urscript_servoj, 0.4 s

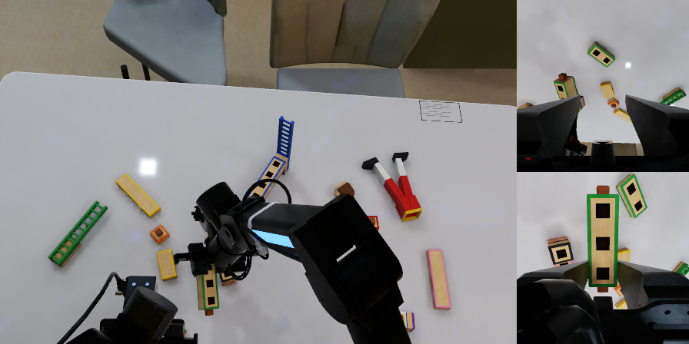R joints 38 133 81 -25 -15 26, 326 71 99, -3 39 -92, -18 90 39, 31. L joints -34 64 20 -22 -11 -30, 191 155 186, 38 -1 -92, 4 100 1, 55. Camera 6 -11 1023, 50 -2 -86, -4 -100 1
servoj([0.6595, 2.3160, 1.4145, -0.4277, -0.2678, 0.4520]) # right
rq_move(160) # right
servoj([-0.6019, 1.1253, 0.3464, -0.3915, -0.1874, -0.5207]) # left
rq_move(89) # left

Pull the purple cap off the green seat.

servoj([0.5694, 2.1528, 1.0142, 0.2242, -0.4883, 0.1418]) # right
rq_move(255) # right
servoj([-0.3881, 1.3438, 0.5847, -0.5314, 0.0379, -0.5089]) # left
rq_move(85) # left
